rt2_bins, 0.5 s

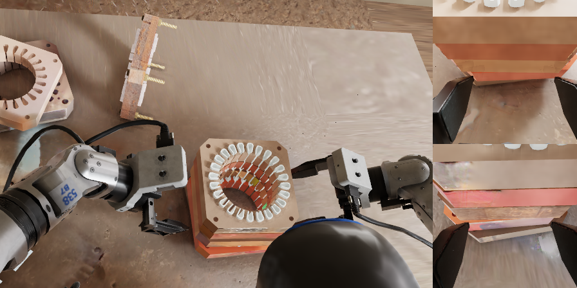R 239 -131 63, 4 83 -56, 100 -6 -2, 72. L 243 39 63, -4 -84 -55, -100 4 1, 73. Camera 2 199 706, 44 -30 -85, -13 -96 26

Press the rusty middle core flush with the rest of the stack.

0 128 136 130 131 126 133 28 125 119 130 126 127 122 28
